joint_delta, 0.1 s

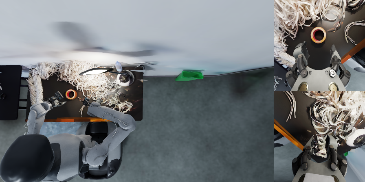R joints 4 -41 -24 -117 -24 12 60, 362 -150 133, 25 10 -96, 89 -42 18, 40. L joints 79 -65 -78 -120 60 -30 -81, 398 181 172, 42 -30 -86, -77 -61 -17, 75. Camera 320 -509 1501, 10 0 -99, -2 -100 0

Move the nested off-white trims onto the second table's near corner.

R494588507475478495476501 L455517578518494509478491
